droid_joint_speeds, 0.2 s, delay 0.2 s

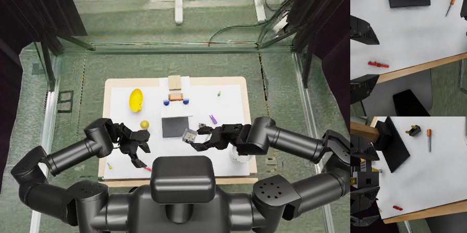R joints -57 -73 79 -135 108 -43 2, 305 -92 178, 20 62 -76, -89 43 12, 59. L joints -37 65 -67 -124 12 39 -62, 236 140 94, -28 -40 -88, -96 20 21, 65. Camera 3 16 1334, 34 -1 -94, -2 -100 1

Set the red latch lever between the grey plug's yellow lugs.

[0.00, 0.00, 0.00, 0.00, 0.00, 0.00, 0.00, 0.58, 0.00, 0.16, -0.31, -0.33, -0.74, -0.03, 0.07, 0.39]
